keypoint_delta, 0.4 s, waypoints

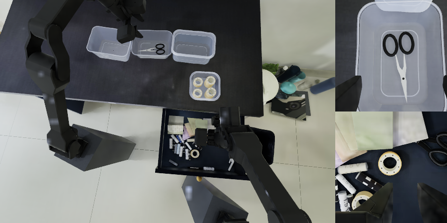R 193 673 46, 2 99 14, 100 -1 -8, 19. L -100 531 437, 48 88 3, -3 6 -100, 63. Camera 675, 0 98 22, 100 0 0

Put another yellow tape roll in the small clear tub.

R501619500502500494493501494 L500500500500501496500500505
